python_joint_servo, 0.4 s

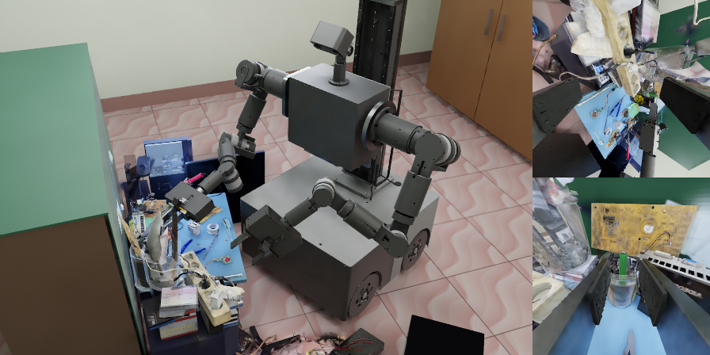R joints 118 -83 33 80 -43 -52 -103, 656 -228 191, 96 5 -26, 5 -100 0, 27. L joints -118 -88 144 -109 -10 76 -110, 585 88 224, 55 -50 -67, 49 -45 74, 86. Torso joints 101. Base. Camera 1394 987 1324, -58 -58 -56, -71 71 0
right.servo_j([2.066, -1.453, 0.572, 1.391, -0.749, -0.914, -1.803])
right.gripper.move(0.027)
left.servo_j([-2.052, -1.533, 2.522, -1.895, -0.170, 1.323, -1.926])
left.gripper.move(0.086)
torso.move(0.101)
base.move(0.000, 0.000, 0.000)

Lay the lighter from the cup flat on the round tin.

right.servo_j([2.083, -1.470, 0.580, 1.341, -0.759, -0.888, -1.787])
base.move(0.000, 0.000, -0.001)
